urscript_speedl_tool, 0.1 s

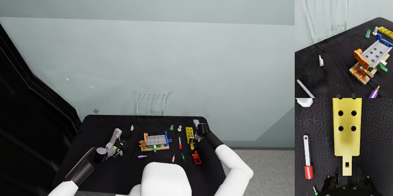R 419 1135 596, 3 99 17, 100 -2 -7, 34. L -143 1019 519, 46 62 64, 81 0 -58, 23. Camera 1197, 2 71 70, 100 -3 0

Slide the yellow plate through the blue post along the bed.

speedl(in_tool([0.002, 0.009, 0.007, 0.00, 0.00, 0.00]), a=5) # right
rq_move(124) # right
speedl(in_tool([0.000, 0.000, 0.000, 0.00, 0.00, 0.00]), a=5) # left
rq_move(168) # left
